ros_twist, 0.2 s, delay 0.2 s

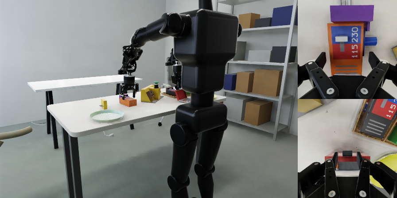R 377 -188 99, -5 -1 -100, 23 -97 0, 46. L 467 187 43, 11 0 -99, 6 -100 1, 85. Camera -728 878 369, 79 -57 -23, -59 -81 0

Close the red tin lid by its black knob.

right_twist: {linear: {x: 0.004, y: 0.002, z: 0.008}, angular: {x: 0.00, y: 0.00, z: 0.00}}
right_gripper: {position: 0.046}
left_twist: {linear: {x: -0.002, y: -0.009, z: 0.007}, angular: {x: -0.02, y: 0.01, z: -0.01}}
left_gripper: {position: 0.086}
